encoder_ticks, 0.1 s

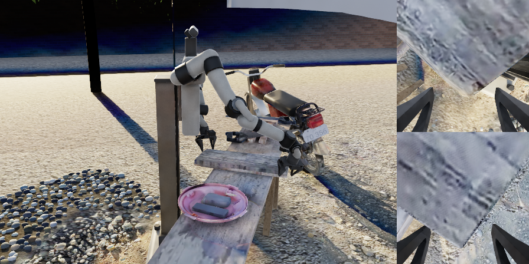R joints -28 24 -24 -50 -37 -21 -76, 510 -232 26, -20 28 -94, 96 27 -12, 66. L joints 10 75 -73 -135 2 37 13, 123 97 24, 17 -33 -93, -91 -42 -1, 66. Torso joints 709. Base. Camera 73 -1857 845, 0 94 -34, 100 0 0
1724,2326,1773,1480,1628,1811,1180,66,2160,2905,1219,508,2074,2471,2201,66,709,0,0,2048

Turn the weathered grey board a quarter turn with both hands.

1728,2333,1767,1474,1629,1815,1182,44,2166,2902,1220,510,2076,2471,2196,44,709,0,0,2048
